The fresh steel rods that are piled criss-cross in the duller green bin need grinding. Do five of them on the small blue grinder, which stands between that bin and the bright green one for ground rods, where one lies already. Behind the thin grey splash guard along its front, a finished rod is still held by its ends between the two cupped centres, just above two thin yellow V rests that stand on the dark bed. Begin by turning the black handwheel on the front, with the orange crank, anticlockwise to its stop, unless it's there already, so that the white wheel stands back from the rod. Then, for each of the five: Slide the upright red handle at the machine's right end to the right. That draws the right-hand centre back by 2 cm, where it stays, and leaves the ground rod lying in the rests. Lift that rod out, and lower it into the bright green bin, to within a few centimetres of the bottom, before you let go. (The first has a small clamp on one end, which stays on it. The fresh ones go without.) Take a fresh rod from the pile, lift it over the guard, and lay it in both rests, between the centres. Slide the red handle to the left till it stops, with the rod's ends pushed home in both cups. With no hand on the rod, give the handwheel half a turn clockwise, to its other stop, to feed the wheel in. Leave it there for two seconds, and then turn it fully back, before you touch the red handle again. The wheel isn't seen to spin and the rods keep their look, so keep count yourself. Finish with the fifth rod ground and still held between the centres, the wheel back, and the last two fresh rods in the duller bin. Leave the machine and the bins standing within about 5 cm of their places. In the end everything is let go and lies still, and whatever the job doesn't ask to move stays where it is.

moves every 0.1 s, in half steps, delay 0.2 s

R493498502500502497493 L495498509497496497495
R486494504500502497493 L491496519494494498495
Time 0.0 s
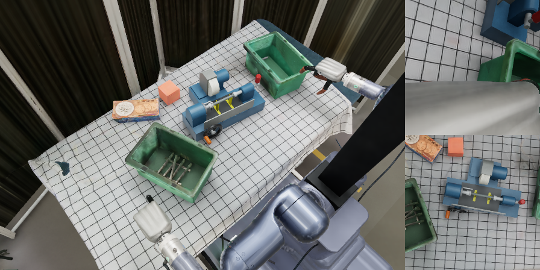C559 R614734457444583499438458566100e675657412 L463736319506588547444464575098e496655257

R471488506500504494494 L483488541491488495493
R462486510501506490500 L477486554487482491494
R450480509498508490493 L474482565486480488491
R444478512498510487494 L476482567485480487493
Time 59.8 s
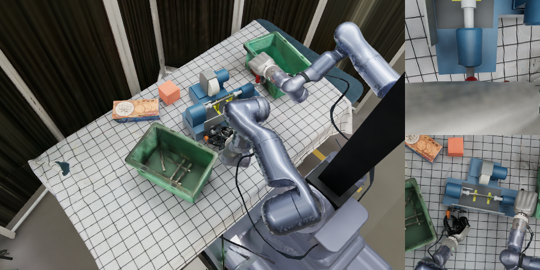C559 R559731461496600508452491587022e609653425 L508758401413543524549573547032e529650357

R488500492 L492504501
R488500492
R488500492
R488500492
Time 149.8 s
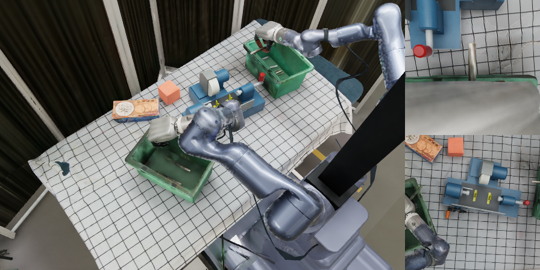C559 R566718491483598495451496587008e633641427 L469725389508589545401502514009e500638338

R540516543 L532502531500520506497
R557518556 L541502538502524507497
R536514534498502499497 L527504524502516504497
R530530518497500497497 L524504521500516503497
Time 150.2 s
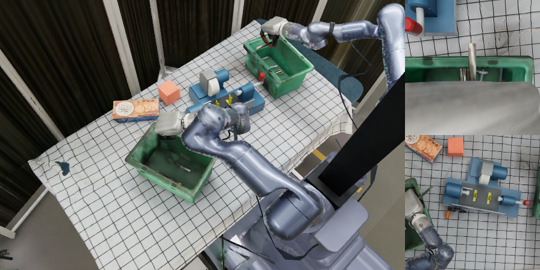C559 R574720500483598493451497587008e637642427 L476725396511589545404498527009e502639340

R535550512494498498497 L532504531502520504497
R551560518493500496497 L542504540502524504497
R540562503495502496497 L541504538500524506497
R526568483495500496497 L539504537502524507497e506518508
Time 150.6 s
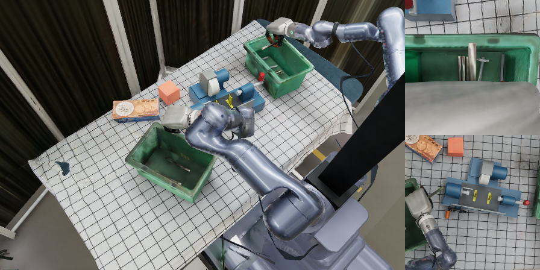C559 R581727504484598491451501587008e640647428 L482725402514588545408495540009e504640342

R519572472494498498497 L541506536502524507497e505518507
R515544483 L524506521500514503497
R512544484497500497497 L523504523500514503497
R510556480496500499497 L530504532502520504497
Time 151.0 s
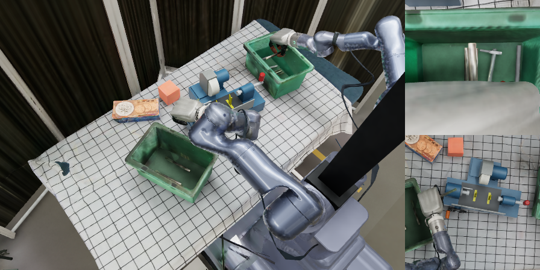C559 R586739501487598488451504587008e642655428 L489725409517588544416491553009e506642344

R515572471494502498497 L541504538503524505497
R512546484 L526504522502516504497
R505546488 L526504525502516504497
R507560492 L535506536500522506497
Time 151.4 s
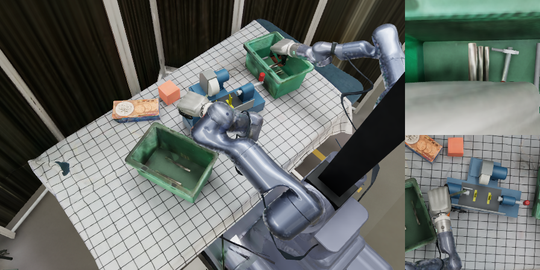C559 R588749497488598486451507587008e643662428 L495725415520588543423487563009e507643346

R509570487 L541506538500524506497
R504552493e490534494 L541506541502526507497
R501538496e488524495 L545506545503530508497
R501526498 L536506534503522505497
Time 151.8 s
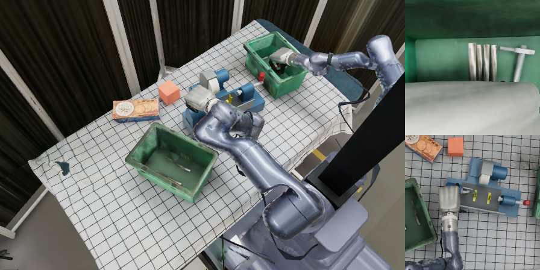C559 R589761495487598486453506588008e643671426 L503726424523588541436482575009e509645347

R498516496 L536508534502522504497
R501504498 L542508543502526507497
L538506536502522507497
L527516527500518506497
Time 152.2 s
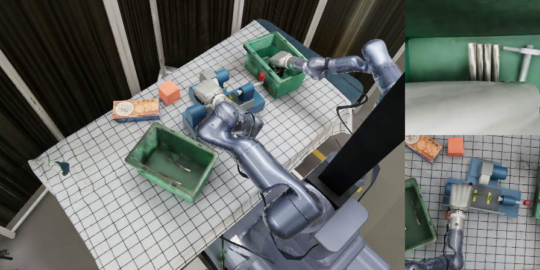C559 R589764495488598486452507587008e642674426 L511726433527588538452478585009e511647349

L520522523502516504497e502528501
L521524518500512503497e500528500
L515522513499508502497
L514514512500508500497
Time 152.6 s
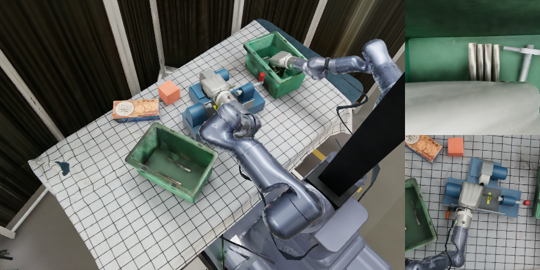C559 R589764495488598486452507587008e642674426 L517730438528589536462476589009e513651350

L505516504
L497518500
L497518497
L498516499
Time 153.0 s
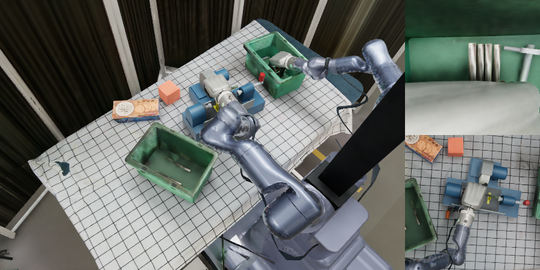C559 R589764495488598486452507587008e642674425 L518732439529589535466475591009e513654350

L498518499
L498516499
L498512499
L498506499
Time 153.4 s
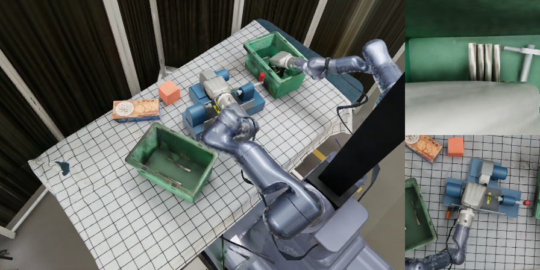C559 R589764495488598486452507587008e642674425 L519735440529589535466475591009e513656350

L497504497
L497504497
L497504497
hold
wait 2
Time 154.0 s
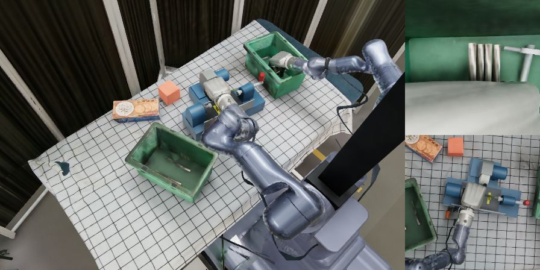C559 R589764495488598486452507587008e642674425 L518735439529589535465475591009e514657350

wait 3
L500508500
L502518501
L500522500
L500520500
L499516502
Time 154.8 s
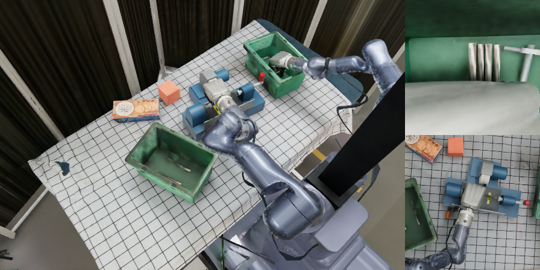C559 R589764495488598486452507587008e642674425 L518738439529589535465476591009e514659350

L500512500
L500512500
L499512502
L499512502
